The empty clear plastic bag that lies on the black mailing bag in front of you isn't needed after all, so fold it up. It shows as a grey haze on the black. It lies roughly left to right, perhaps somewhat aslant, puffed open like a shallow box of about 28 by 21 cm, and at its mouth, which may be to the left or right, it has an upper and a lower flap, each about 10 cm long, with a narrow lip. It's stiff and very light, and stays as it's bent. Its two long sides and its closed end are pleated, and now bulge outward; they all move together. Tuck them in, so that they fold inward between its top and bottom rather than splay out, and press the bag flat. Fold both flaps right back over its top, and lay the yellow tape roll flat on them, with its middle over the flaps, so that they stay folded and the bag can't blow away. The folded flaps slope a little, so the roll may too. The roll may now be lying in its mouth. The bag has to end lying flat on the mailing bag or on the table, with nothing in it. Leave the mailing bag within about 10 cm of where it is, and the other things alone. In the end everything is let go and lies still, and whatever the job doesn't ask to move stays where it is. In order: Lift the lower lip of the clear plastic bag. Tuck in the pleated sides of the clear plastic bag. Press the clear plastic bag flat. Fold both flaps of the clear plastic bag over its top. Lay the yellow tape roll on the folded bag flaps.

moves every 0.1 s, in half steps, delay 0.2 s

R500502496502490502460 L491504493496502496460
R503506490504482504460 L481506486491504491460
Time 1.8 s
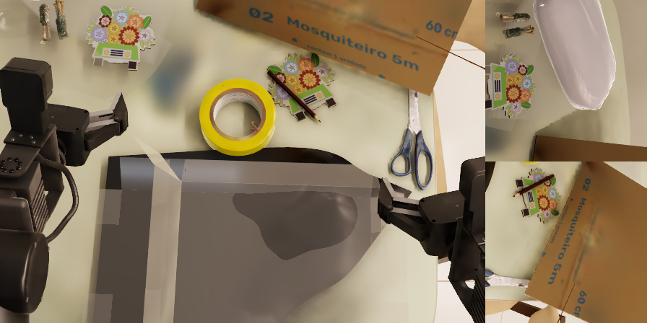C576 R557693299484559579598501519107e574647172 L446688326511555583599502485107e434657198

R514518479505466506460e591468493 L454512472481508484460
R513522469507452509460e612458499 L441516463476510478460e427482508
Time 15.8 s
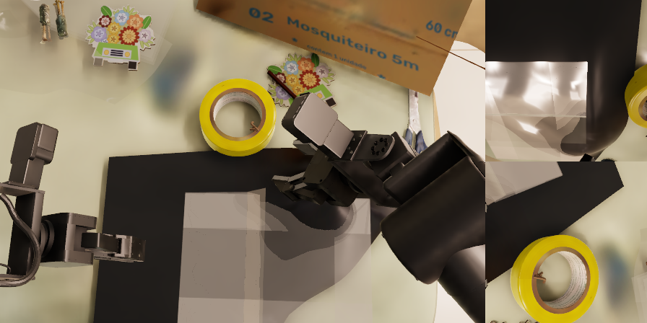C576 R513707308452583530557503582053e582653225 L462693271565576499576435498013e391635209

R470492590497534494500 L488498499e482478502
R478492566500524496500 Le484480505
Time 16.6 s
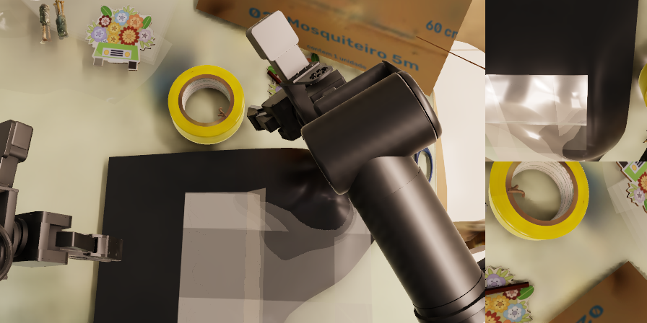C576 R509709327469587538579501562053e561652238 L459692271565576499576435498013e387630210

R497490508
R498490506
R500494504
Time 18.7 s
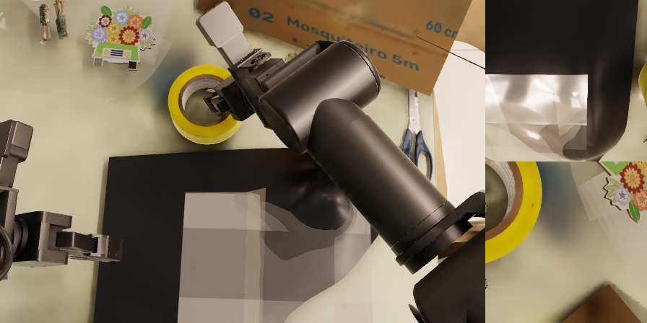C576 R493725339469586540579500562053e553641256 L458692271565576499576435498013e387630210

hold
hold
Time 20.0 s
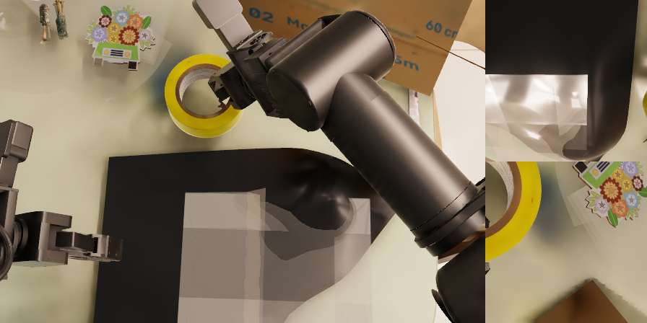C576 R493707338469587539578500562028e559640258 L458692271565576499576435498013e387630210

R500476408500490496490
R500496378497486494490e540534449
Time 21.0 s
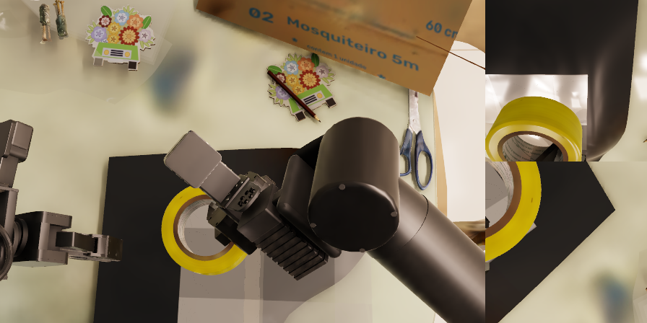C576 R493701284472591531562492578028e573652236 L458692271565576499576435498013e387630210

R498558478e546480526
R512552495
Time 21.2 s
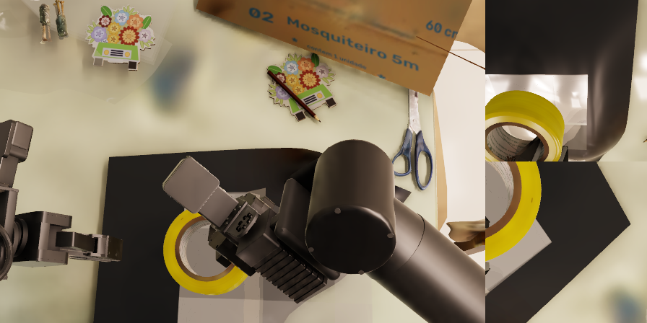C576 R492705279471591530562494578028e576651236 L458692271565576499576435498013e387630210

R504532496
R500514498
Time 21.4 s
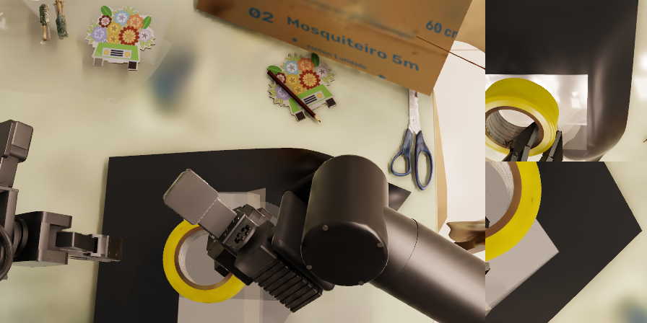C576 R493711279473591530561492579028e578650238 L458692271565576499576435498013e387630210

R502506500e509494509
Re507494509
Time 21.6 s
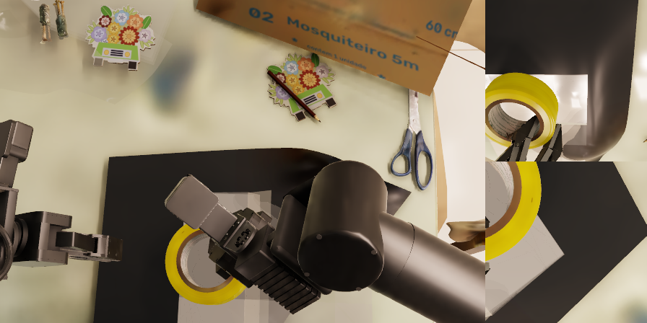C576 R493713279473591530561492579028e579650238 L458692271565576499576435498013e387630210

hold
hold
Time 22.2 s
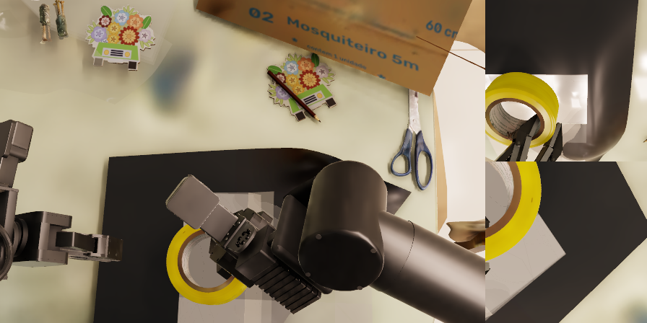C576 R493713279472591531561492579029e580649239 L458692271565576499576435498013e387630210

R504468494500498500506
R504450496e513490513
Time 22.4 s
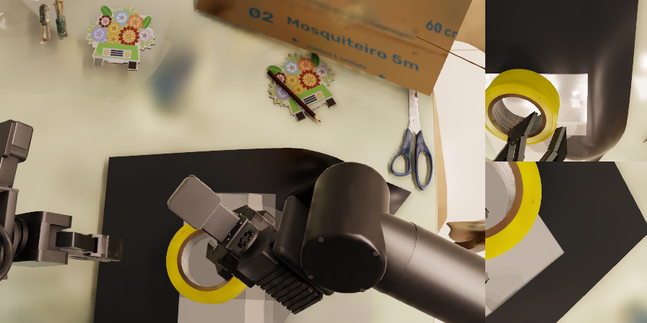C576 R494712278473591530561492579047e581649239 L458692271565576499576435498013e387630210

R507442493e515488517
R533434495
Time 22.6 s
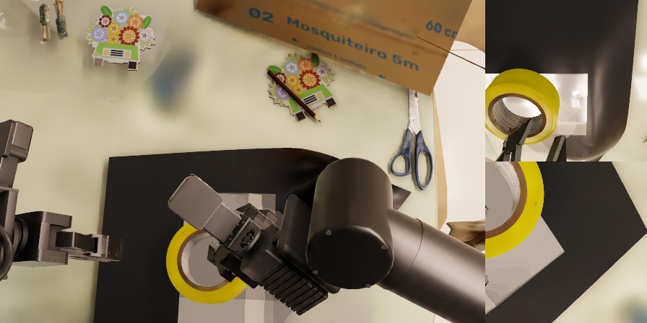C576 R494707277472591530560493579048e581648240 L458692271565576499576435498013e387630210

R553428488
R569430486
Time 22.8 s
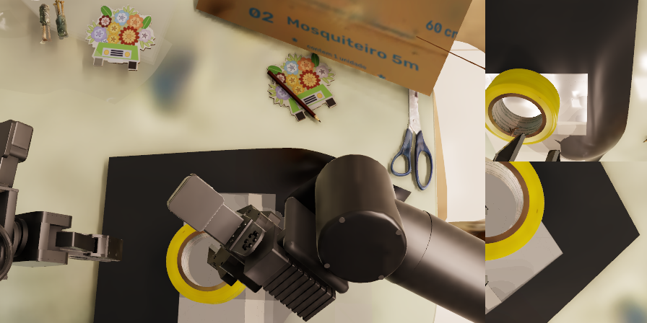C576 R496700277472591530560492580048e584647240 L458692271565576499576435498013e387630210

R576434484e587450513
R559452489e580442523
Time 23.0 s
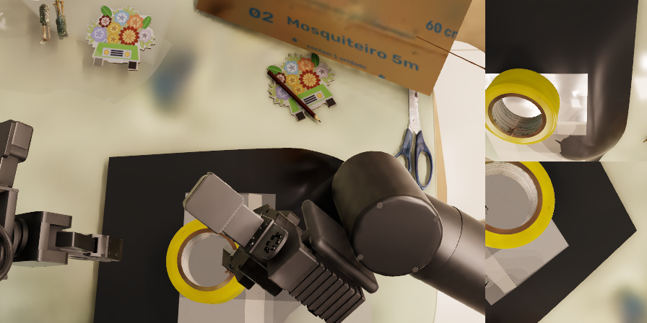C576 R503692275472591530560493580048e590644240 L458692271565576499576435498013e387630210

R545466496
R520484496
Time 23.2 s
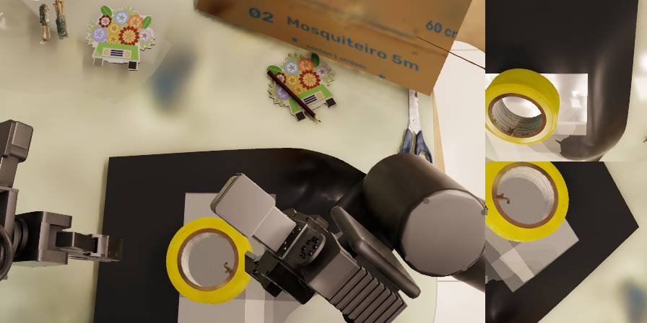C576 R510687273472591530561493579048e597640241 L458692271565576499576435498013e387630210

R508496501
hold
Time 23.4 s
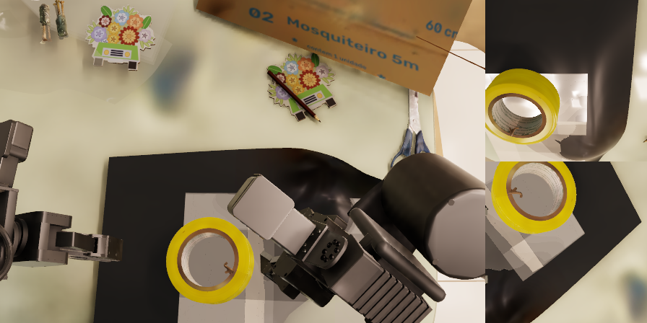C576 R512685272472591530560492579048e600638242 L458692271565576499576435498013e387630210

hold
hold
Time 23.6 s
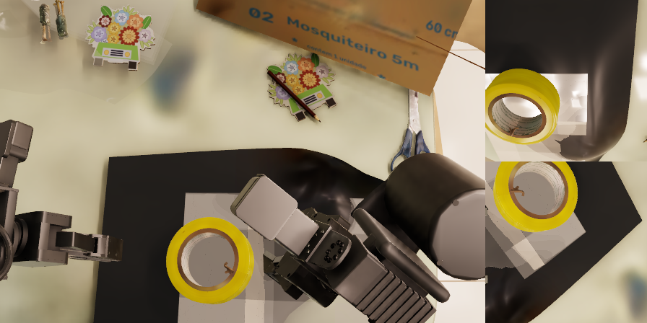C576 R512685273472591530560492579048e600637242 L458692271565576499576435498013e387630210

hold
hold
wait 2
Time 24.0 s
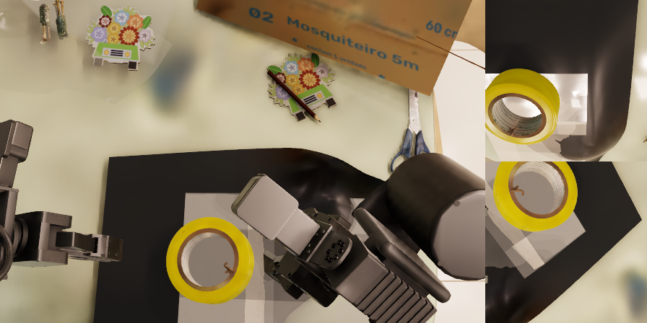C576 R512685273472591531560492579048e600637242 L458692271565576499576435498013e387630210

hold
hold
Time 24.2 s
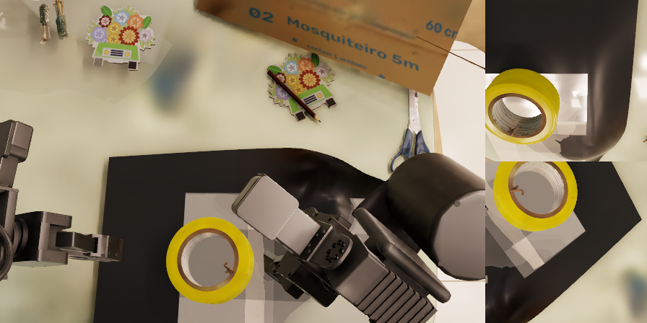C576 R512685273472591531561492579048e600637242 L458692271565576499576435498013e387630210

hold
hold
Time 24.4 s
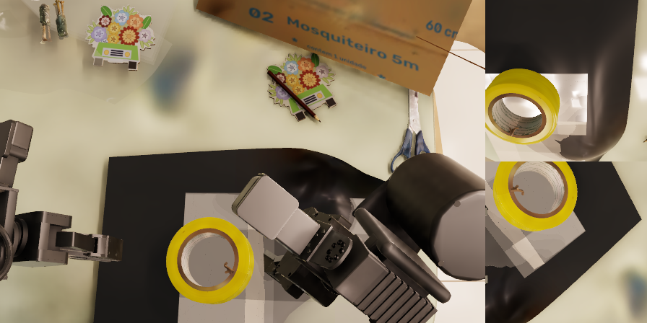C576 R512685273472591531561492579048e600637242 L458692271565576499576435498013e387630210

hold
hold
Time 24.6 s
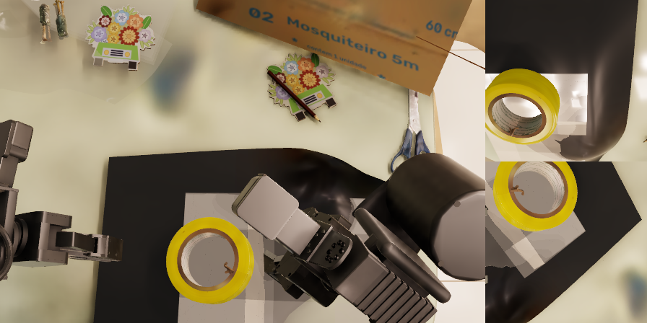C576 R512685273472591531561492579048e600637242 L458692271565576499576435498013e387630210

done
